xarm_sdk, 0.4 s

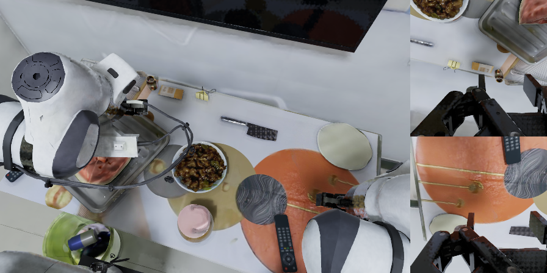R 320 -279 293, 27 0 -96, -10 99 -2, 68. L 401 246 345, 42 3 -91, -23 97 -7, 50. Camera 78 -29 951, 45 12 -89, 25 -97 0
right.set_servo_cartesian([320.1, -279.1, 293.4, -178.6, 15.3, -174.0])
right.set_gripper_position(659)
left.set_servo_cartesian([401.3, 246.1, 345.5, -175.4, 24.6, -164.8])
left.set_gripper_position(486)

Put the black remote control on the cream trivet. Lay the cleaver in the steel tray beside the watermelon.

right.set_servo_cartesian([308.0, -265.5, 233.5, -178.3, 7.8, -169.8])
right.set_gripper_position(657)
left.set_servo_cartesian([436.8, 206.9, 309.7, -174.4, 21.2, -154.2])
left.set_gripper_position(483)
